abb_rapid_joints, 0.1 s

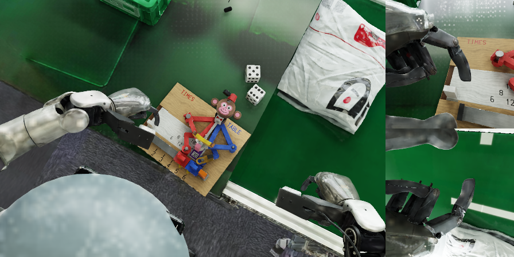R joints -29 -43 27 -97 30 52 0, 366 -288 143, -26 17 -95, 90 40 -17, 37, tips 93 96 104, 39 147 135, 15 103 70, -4 109 76, -20 104 68. L joints -20 28 -36 -98 -23 -30 16, 344 149 114, -19 -44 -88, -96 29 6, 37, tips 96 -103 97, 41 -149 134, 15 -102 70, -3 -112 70, -17 -107 70. Camera 141 -94 1157, 24 13 -96, 47 -88 0
T_ROB_R: MoveAbsJ [-28.7,-42.6,26.9,-97.4,29.6,51.9,-0.4], vmax, fine, tool0;
T_ROB_R: g_MoveTo 36.5;
T_ROB_R: Set_thumb [93.2,96.0,104.4];
T_ROB_R: Set_index [39.4,147.5,135.4];
T_ROB_R: Set_middle [14.8,103.2,69.6];
T_ROB_R: Set_ring [-3.6,108.7,76.2];
T_ROB_R: Set_little [-19.6,104.4,68.1];
T_ROB_L: MoveAbsJ [-20.3,28.1,-36.2,-98.1,-22.9,-30.4,15.8], vmax, fine, tool0;
T_ROB_L: g_MoveTo 37.4;
T_ROB_L: Set_thumb [95.6,-102.8,96.7];
T_ROB_L: Set_index [40.9,-148.9,134.4];
T_ROB_L: Set_middle [15.2,-101.6,69.9];
T_ROB_L: Set_ring [-2.6,-112.0,70.2];
T_ROB_L: Set_little [-17.0,-107.0,70.0];

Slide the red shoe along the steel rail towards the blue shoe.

T_ROB_R: g_MoveTo 40.8;
T_ROB_R: Set_thumb [92.9,96.7,104.4];
T_ROB_R: Set_index [39.4,147.1,135.3];
T_ROB_R: Set_middle [14.8,103.2,69.7];
T_ROB_L: MoveAbsJ [-22.6,33.1,-34.8,-98.8,-21.3,-34.2,13.2], vmax, fine, tool0;
T_ROB_L: g_MoveTo 42.4;
T_ROB_L: Set_thumb [95.4,-103.3,96.6];
T_ROB_L: Set_middle [15.2,-101.6,70.1];
